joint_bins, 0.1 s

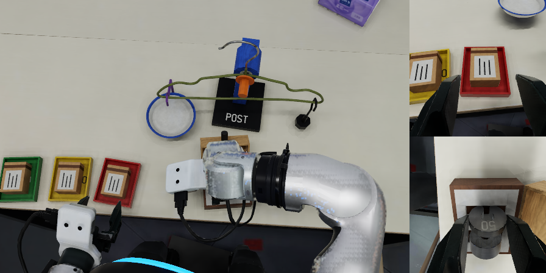R joints -95 -21 92 -7 48 65 39, 236 7 42, 0 -1 -100, 94 33 0, 34. L joints 63 46 -12 -57 -27 2 35, 144 193 77, 86 10 -49, 11 -99 0, 53. Camera 82 -9 712, 34 10 -94, 27 -96 0

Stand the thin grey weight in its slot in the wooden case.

126 137 131 133 128 134 129 71 128 128 128 128 128 128 128 163
